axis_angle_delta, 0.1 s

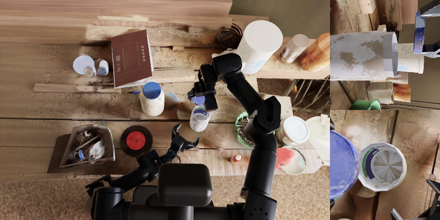R 519 -115 207, 0 -1 -100, -20 98 -1, 92. L 387 -79 83, 80 -59 -13, -59 -81 0, 107. Camera 54 52 1292, 34 1 -94, 3 -100 1

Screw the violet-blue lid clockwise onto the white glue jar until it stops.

right position: -1.7 -0.2 -0.3; rotation: -0.05 0.00 1.00 9.4; gripper: 5.1
left position: 0.8 -0.6 -0.1; rotation: 0.77 -0.60 -0.22 0.2
